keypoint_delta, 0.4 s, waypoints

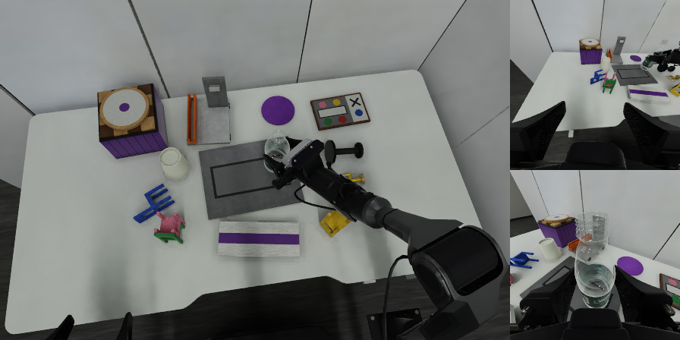R 54 729 339, -64 34 68, 73 0 69, 60. L -275 641 -36, -1 54 84, 100 -4 4, 100. Camera 860, 0 93 37, 100 0 0

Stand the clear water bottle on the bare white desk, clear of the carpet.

R597448515528500539539500511 L500500500
